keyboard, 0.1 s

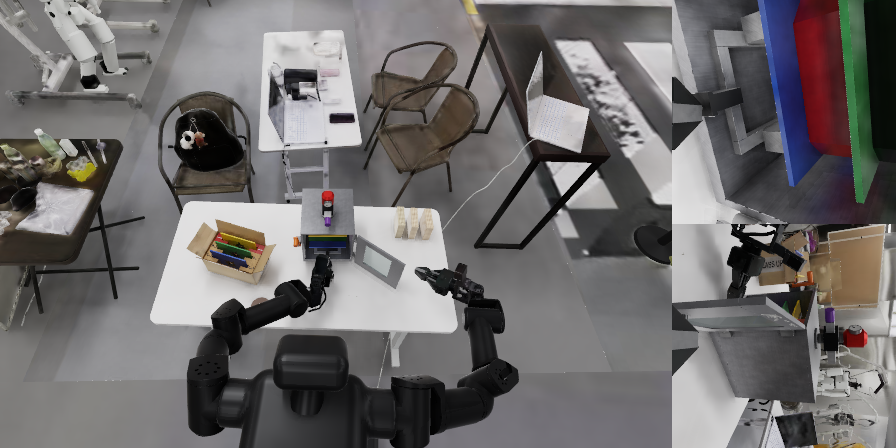R 335 1211 601, -83 20 52, 53 0 85, 0. L -4 1351 701, 23 50 83, 96 0 -27, 0. Camera 1380, 2 83 56, 100 -2 0

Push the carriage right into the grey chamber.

R> w1 L> w2
